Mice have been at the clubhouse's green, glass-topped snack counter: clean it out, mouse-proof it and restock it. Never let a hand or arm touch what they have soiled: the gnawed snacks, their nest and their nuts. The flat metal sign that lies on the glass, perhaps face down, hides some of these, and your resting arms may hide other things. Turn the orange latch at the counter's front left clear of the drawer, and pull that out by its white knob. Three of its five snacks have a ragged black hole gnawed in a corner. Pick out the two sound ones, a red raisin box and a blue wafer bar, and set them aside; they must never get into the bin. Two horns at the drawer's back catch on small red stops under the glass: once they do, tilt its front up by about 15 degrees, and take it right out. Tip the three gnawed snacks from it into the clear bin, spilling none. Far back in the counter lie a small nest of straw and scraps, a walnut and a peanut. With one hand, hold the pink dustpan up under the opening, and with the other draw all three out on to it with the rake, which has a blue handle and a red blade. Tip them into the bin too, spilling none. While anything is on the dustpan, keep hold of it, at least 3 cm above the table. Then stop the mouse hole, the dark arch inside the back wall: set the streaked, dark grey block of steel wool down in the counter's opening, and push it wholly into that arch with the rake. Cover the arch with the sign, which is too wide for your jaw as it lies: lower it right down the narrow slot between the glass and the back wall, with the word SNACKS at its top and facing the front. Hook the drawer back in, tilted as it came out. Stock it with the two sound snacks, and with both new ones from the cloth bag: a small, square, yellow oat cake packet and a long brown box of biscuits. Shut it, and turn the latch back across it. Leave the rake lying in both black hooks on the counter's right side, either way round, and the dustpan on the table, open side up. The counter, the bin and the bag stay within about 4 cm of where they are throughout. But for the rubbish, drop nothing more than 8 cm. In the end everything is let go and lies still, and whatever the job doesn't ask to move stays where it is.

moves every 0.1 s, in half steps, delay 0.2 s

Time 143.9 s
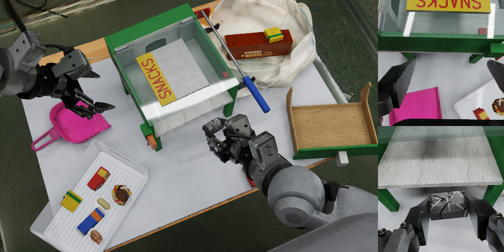C567 R513713341463563569587496550043e629683255 L461688349554580528547499412082e393628241

R480492507500504500490 L502496500
R482494506 L502494500e498480500
R481496503500504500490e486502540 L502494500e498476501
R489498503e502488550 L496498499
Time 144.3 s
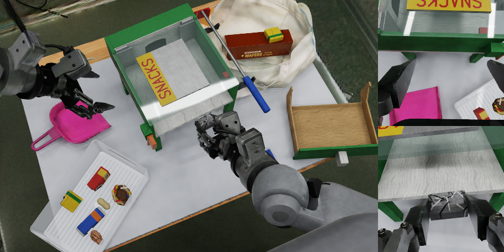C567 R510711343465563570589497546043e624687260 L461688349554579528547499412082e393628241

R488496505
R490496508502502499490
R493500504 L502496500
R492500500e500494523 L502496500e500486502
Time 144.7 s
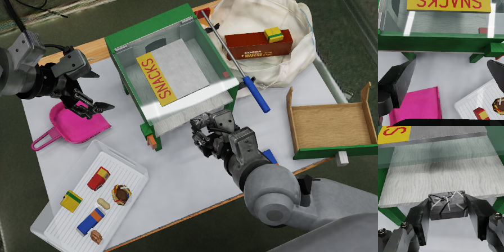C567 R508710344468562571590497543043e622687266 L460688349554580528547499412082e393625241

Re507488522 Le500486500
hold
hold
hold
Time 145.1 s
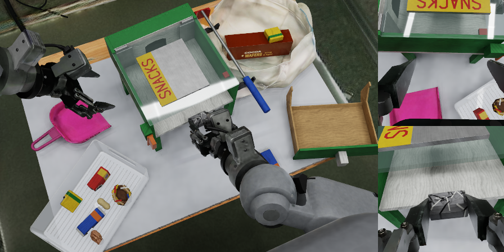C567 R507710344468562571590497543043e621687269 L461688349554580528547499412082e393623241

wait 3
R496502507
R492504516
R481506532e491488549
R474506545e485486566
R482506547 Le500482502
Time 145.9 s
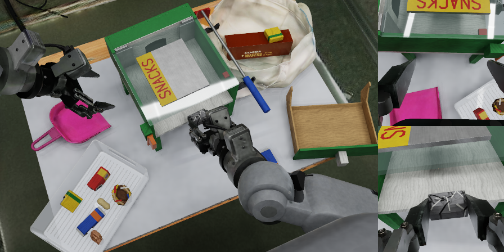C567 R505712347467563570590498543043e620687272 L461687349554579528547499412082e393623241

R485512533 Le500478502
R490512516e501482535 L496502499
R493508504e507476539
R499502504500498498519
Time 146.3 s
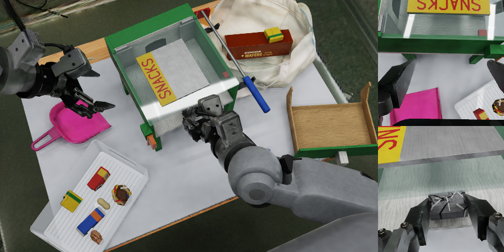C567 R502714353468563571590498543043e619684280 L461687349554579528547499412082e393621241

R500502500498498500519
R500500500500500500515
R500498502500500500506
hold
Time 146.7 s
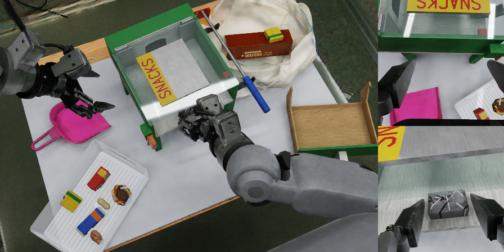C567 R502714354468563571590497543060e619682284 L461687349554579528547499412082e393621241

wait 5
R501500496
R502498492
R514492469 Le500484502
R528488449e535474499 Le500480502
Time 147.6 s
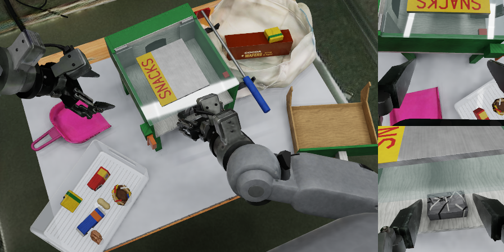C567 R502714353467563571590498544062e621681283 L461687349554579528547499412082e393620241

R534486439502500509500e559458488
R534484439504498516500
R543486451502498523494 L510502502
R551482470501500529494 L517502506
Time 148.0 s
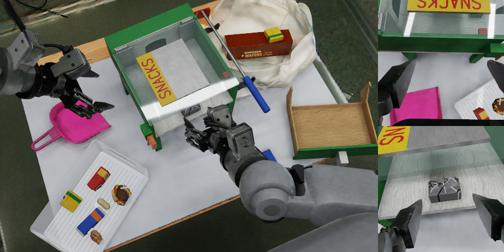C567 R507710344464559573590503543062e630674281 L460687349554579528547499412082e393618242

R566478492501502527491 L541506517
R566476500500502525493 L559510526e520494544
R557482504500502516500 L556508523e519490540
R551482509500502516494 L547508525
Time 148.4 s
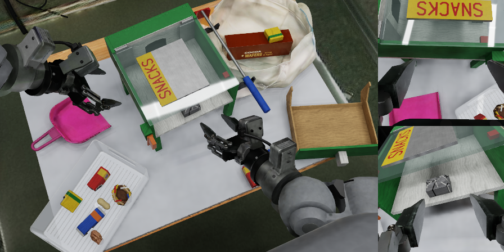C567 R517704341452548573587524542053e645656276 L468688352554579528547499412082e395618246

R553478512497504518495e534398505 L552506532
R560478515498504516500e526388513 L564506533
R537486509499502510500 L538504520
R538492512500502508495 L538502522e523486533
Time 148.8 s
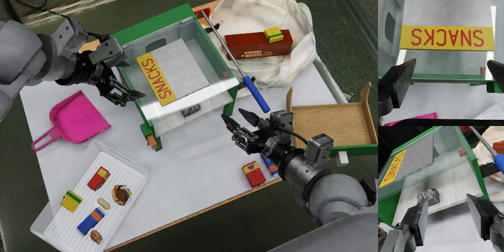C567 R527698344447542574584538539047e653636277 L479689358554579528547499412082e399617255

R545484518497504518495 L550502531e532482545
R558484525497504518500 L563502535
R538494514500502508500 L533502523
R535500515500502506500 L533502525
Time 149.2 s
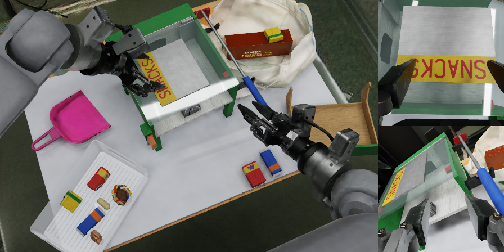C567 R535694347444536575579549536043e654620281 L490690363554579528547499412082e405616263

R542498521496504517500 L547504533e539486543
R552498530497504518500 L566502533e547482549
R539494526498504514500 L531502524
R533500531500506515500 L525504523
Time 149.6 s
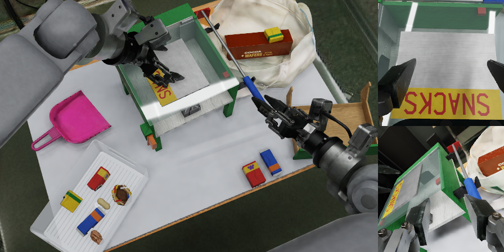C567 R541694350442533574576555535043e653612283 L499690368555579528547499412082e410615269

R526510529503506513500 L529506524
R519514523501506511500 L538506520e534486529
R514512518501506511500 L527506517e529482524
R511508513502504509500 L514506516
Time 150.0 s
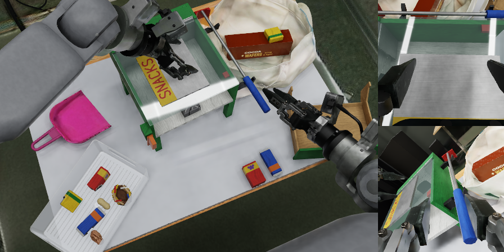C567 R547695356441528576570564531043e654613280 L507690372555579528547498412082e417614275

R510508511502504507500 L513504514
R505506505503504505500 L508502508
R501508504 L507504504
R500510506499500504500 L509506506e514484510
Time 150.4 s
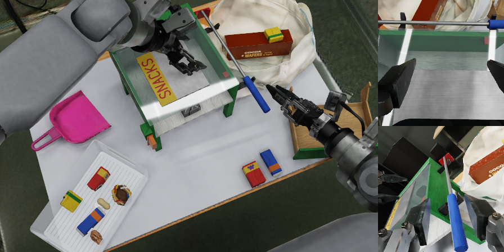C567 R548697358440526576568567530043e654615280 L510691375554579528547499412082e421612278

R501506504 L507506504e514482508
R502504500 L497504503
L495500503
hold
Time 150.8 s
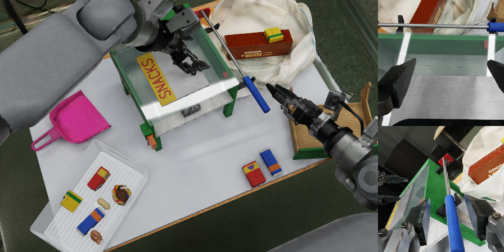C567 R548698359440525576566569530043e654616281 L511692375554579528547499412082e422610279

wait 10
R495506505 L504510501500502500500
R489510510 L506518501
R477520517498498500500 L507534504
R467526523 L509542504
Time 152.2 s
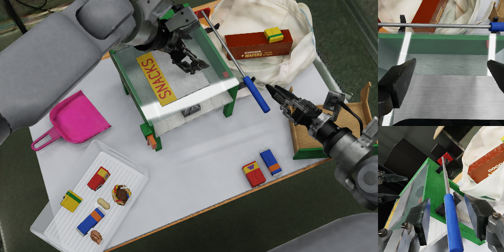C567 R548699359440525576566569530043e653618283 L511693376554579528546499411082e423611280

R463528517498498500500 L504536501
R463528509 L498526500
R470524505 L485516494
R475520500 L473516485
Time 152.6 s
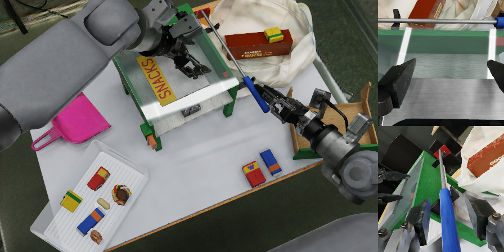C567 R542704362439527575566569530043e651623287 L513698376555579528546499411082e424613281

R488514499 L460516477
R496506499 L455516474e474488479
R500502500500500500460 L452516471e473486477
R500500502500500500460 L452516469
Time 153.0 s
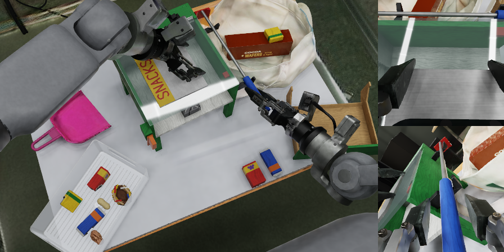C567 R538708362439527574566569530043e649628289 L507698374556578528546499411083e420613278

R500500502500500500469 L454516470
R500500500500500500484 L456516470
R500500500500500500484 L456516470
R500500502500500500484 L457516473
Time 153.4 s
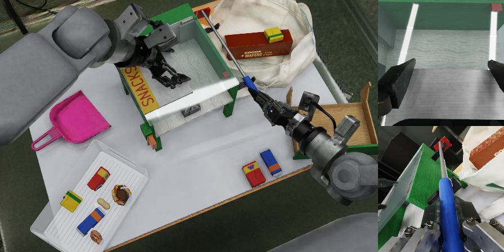C567 R538708362439527574566569530017e649628289 L499698370555578529546499411083e414611273

R501494502 L471512478
R503488503 L482508483
R510466501501502502490 L492486490498500500500
R513448499 L499464496497498497500
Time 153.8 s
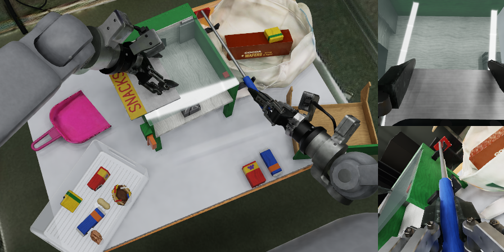C567 R538707362438527574566569530017e650627288 L493698367555579528546500411083e411609269

R511442497 L500450500497490487500
R510446494 L498444500497484479500
R507464498 L487458493496480474493
R502482500 L491462487495478472493
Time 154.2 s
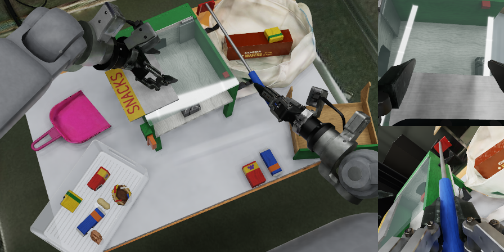C567 R540699361439526575566569530017e652622285 L492690366558576529551494414083e408608266

R500492502 L489470479495478472490e463514449
R500494502 L489472477495480470493e464514447
R501494502 L485482471495480472491
R501496502 L483486469495478472493
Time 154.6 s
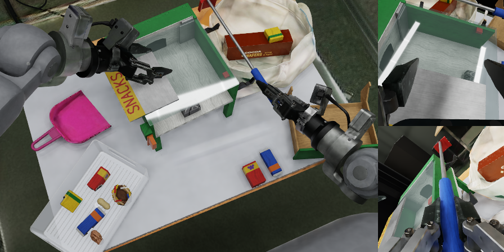C567 R541696361439526575566569530017e653619283 L489681364569562539562477425074e399612254

L485488463495480470491
L484492459495480470493
L480500456493480469491
L481504452493480469493
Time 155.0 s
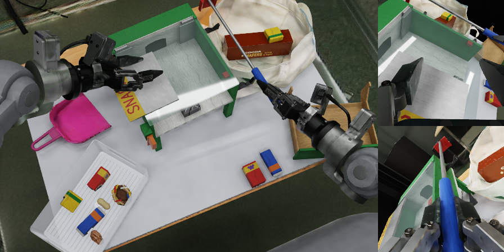C567 R541696361439526575566569530017e653619283 L483678359573548549567461437064e393618241

L479512453493478471491
L481514452493480471494
L482518450493480469491
L479522451493480469493
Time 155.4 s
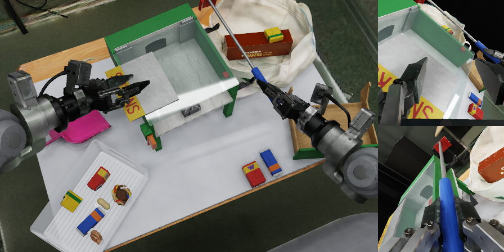C567 R541696361439526575566569530017e653619283 L478678351574536558567446449056e389623228

L483528454493480471491
L484528457493480471493
L488530460491480469491e502530451
L487532464491478469494e503530457
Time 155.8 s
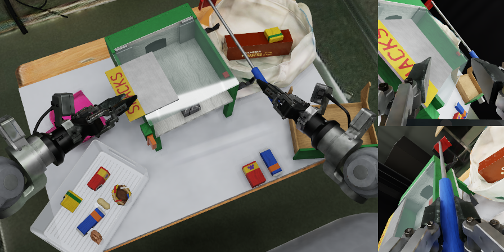C567 R541696361439526575566569530017e653619283 L472682343569520569559428463045e387628214

L489528470491478471491
L492528475491480471493
L495526480493480471491
L496528484491478471494
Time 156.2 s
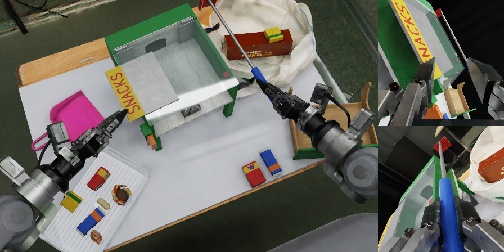C567 R541696361439526575566569530017e653619283 L468686338561511578548416474037e388633208

L501524490491478471494
L504522493493480471500
L506518500493480471500
L507516506491478471500
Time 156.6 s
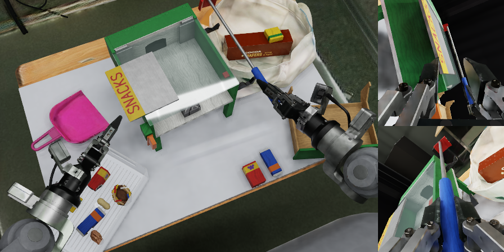C567 R541696361439526575566569530017e653619283 L465692336547503588530406487029e389639207

L510510509493480471500
L513508507494482476500e514544503
L511506507496488483500e513536499
L510504509496490484500
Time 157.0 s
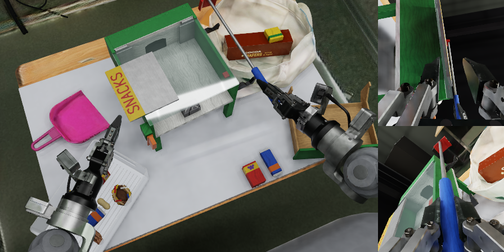C567 R541696361439526575566569530017e653619283 L464694338534500594515401495028e391645209

L505502512496486484500
L508502510496488484500
L511500505499494487500
L507498504500496494500e512528486
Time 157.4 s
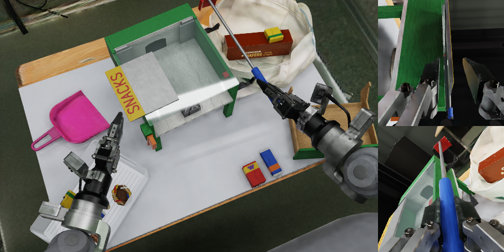C567 R541696361439526575566569530017e653619283 L465696341524500597502400500028e393651209

L503502503e510522486
hold
L504498499
L504498499
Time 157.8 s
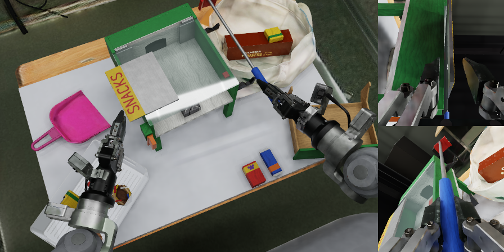C567 R541696361439526575566569530017e653619283 L465696341522500598499400500028e395655209

L504498499
L504498499
L504498499
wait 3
R508500484500500498490 L502500509
R516500469501500494490 L504500517
R528502449502498490490 L505500530
R535504437503498488490 L503500538e515528512
R540506434501498488490 L502500540e516532508
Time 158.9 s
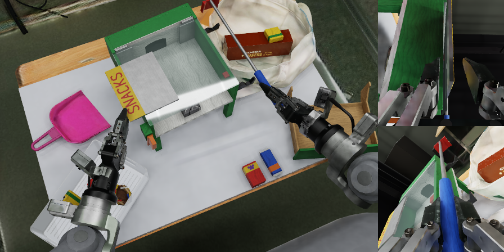C567 R543695357439526575567567532017e654617281 L467696343523500597499400500028e395656210

R539502438502500490490 L498502531
R538500440504502493490 L498502522
R538500440502502492490 L499502518
R527500459 L498500514
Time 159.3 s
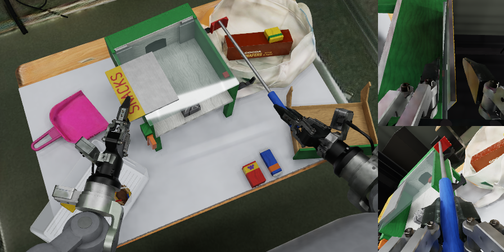C567 R551696342439529574572560536017e657610270 L469696350523500597499400500028e398661213

R527502457 L496500507500500500471e508514492
R531502444500498498490e507484423 L495502503500500500471e507514487
R541504436e506478413 L494504500500498498481
R531502460 L498502501500498500495
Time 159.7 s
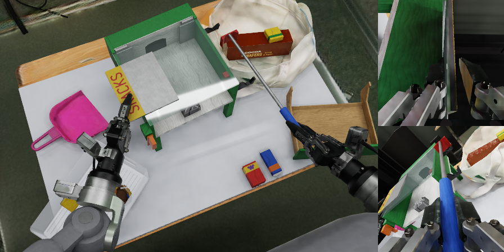C567 R557695332439530574573557537017e659607258 L469696352523500597499400500005e399663213

R527504459 L498500501500500500495
R528500445500498500490e495480422 L498500501500500500495
R540506434e490476400
R534504463 L496500501
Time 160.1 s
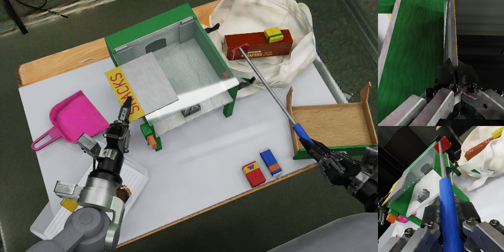C567 R562695321438530573573557538017e659603246 L469696352523500597498400500005e399664212

R525506459 L496500501e504508491
R524502440498498500490e483482423 L496500501e505510489
R531508434e475480405
R513506443
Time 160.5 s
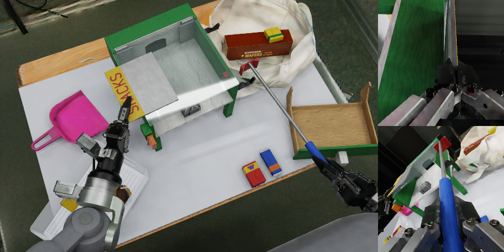C567 R567695313438530573573557538017e657600234 L469696352522500597499400500005e400664212

R481508437
R477506453e481512437
R466512464e477532422
R451514473
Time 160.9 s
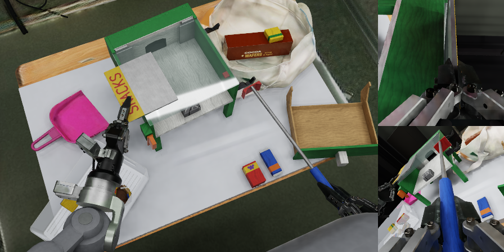C567 R566697299438531572573557538017e654599220 L468696352522500598498400500005e400665211

R449514474
R446516476e470554424
R441522474e453562403
R450516485501506502490
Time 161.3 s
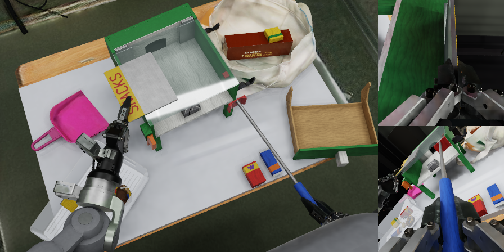C567 R556701293438532571573556539017e650607208 L468696352522500598498400500005e400665211

R454514486
R457516483e448540431 Le504508493
R463514484e439534424 Le506508491
R475510494
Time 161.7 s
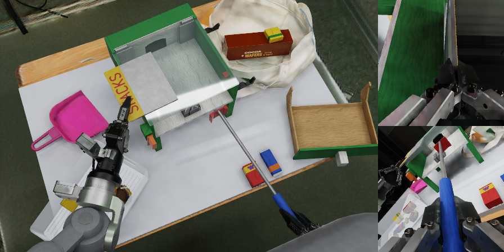C567 R547703289438531573573556538017e643616196 L468696352522500597499400500005e400665211

R477508492
R485506494e462512463
R489506495e459510460
R492504500
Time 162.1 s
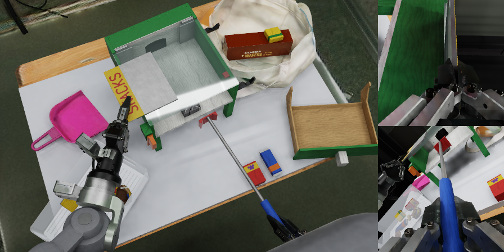C567 R541706286438531573573557538017e634620186 L468696352522500598499400500005e401666210

R488504497
R485506494
R485508494
R489506495
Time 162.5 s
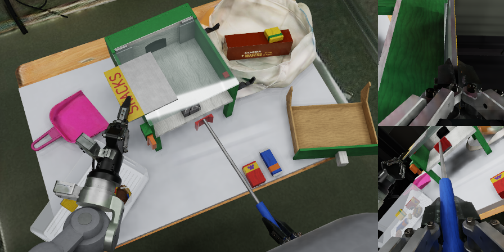C567 R540706286439530573573556538017e630622181 L468696352522500598499400500005e401666210

R494502499
Re488502491
Re490502491
hold
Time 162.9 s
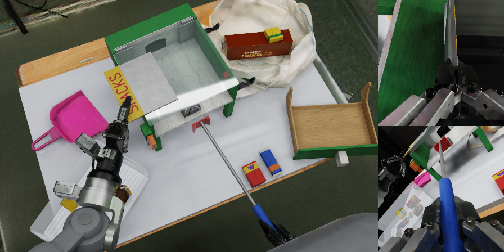C567 R538707285439531573573557537017e628623180 L468696352522500598499400500005e401666210

hold
hold
R494500507500502500490
R488500514
R479500526499504504490
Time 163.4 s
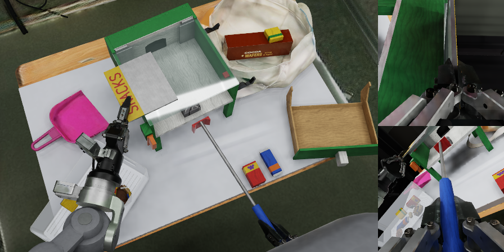C567 R538707285439531573574557537017e627624180 L468696352522500598499400500005e401666210

R475500535499504504490
R471498540e501552511
R473498543501502504490e504554516
R471498542
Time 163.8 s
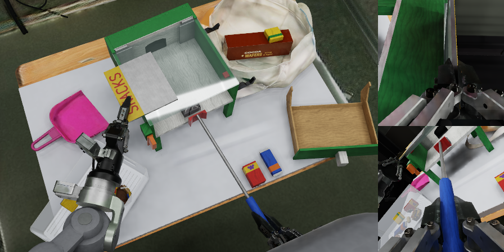C567 R535708291441531574574557535017e626630179 L468696352522500598499400500005e401666210

R473498543
R471496550
R469496558
R467494564
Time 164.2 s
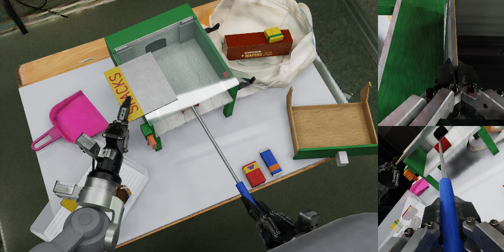C567 R529709300441531574574558534017e625643183 L468696352522500598499400500005e401666210

R465492565
R464492567
R468492562e490572541
R477494542e496548532
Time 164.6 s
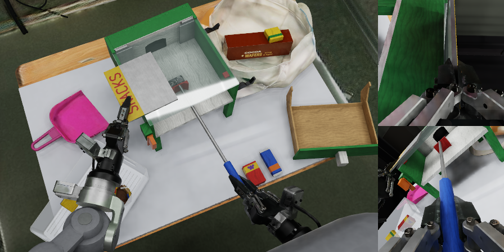C567 R524709311441531574574558534017e623655187 L468696352522500598499400500005e401666210

R480496530
R482502529
R482500529
R486498523
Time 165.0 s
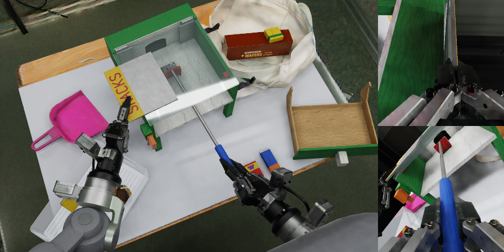C567 R519709321441530575573558535017e621666193 L468696352522500598499400500005e401666210

R489498518
R493500511
R494502509
R491502510
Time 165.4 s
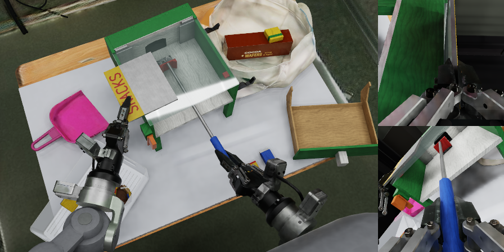C567 R517709324441530575573558535017e619671196 L468696352522500598499400500005e401666210

R491500512
R491500512
R494500509
R495500503
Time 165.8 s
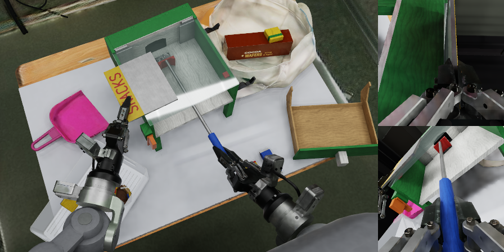C567 R516709327441530575573558535017e618673197 L468696352522500598499400500005e401666210

hold
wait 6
R502500499501502496490
R503502497
R502502492501500496490
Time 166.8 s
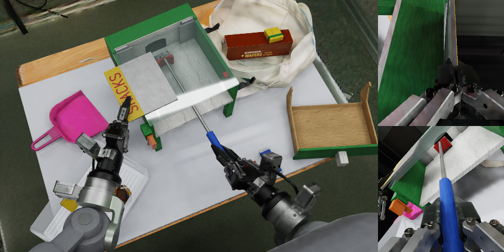C567 R516709327442530575574557534017e618673198 L468696352522500598499400500005e401666210

R504506491501498494490
R501508496
R498510500
R493508511
